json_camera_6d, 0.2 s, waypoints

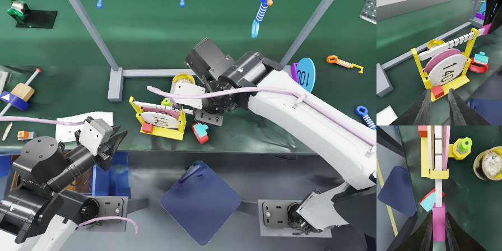R 31 -35 579, -28 21 94, 18 -95 27, 12. L -177 16 551, 58 -54 61, 77 60 -20, 20. Camera 715, -2 -30 -95
{"right": {"position": [0.031, -0.035, 0.579], "rotation": [-0.942, -0.247, -0.229, 0.183, -0.946, 0.267], "gripper": 0.012}, "left": {"position": [-0.177, 0.016, 0.551], "rotation": [0.262, -0.585, -0.768, 0.772, 0.604, -0.197], "gripper": 0.020}}

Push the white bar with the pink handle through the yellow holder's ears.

{"right": {"position": [0.032, -0.037, 0.575], "rotation": [-0.939, -0.252, -0.234, 0.190, -0.947, 0.261], "gripper": 0.000}, "left": {"position": [-0.177, 0.016, 0.551], "rotation": [0.263, -0.586, -0.767, 0.772, 0.605, -0.197], "gripper": 0.020}}
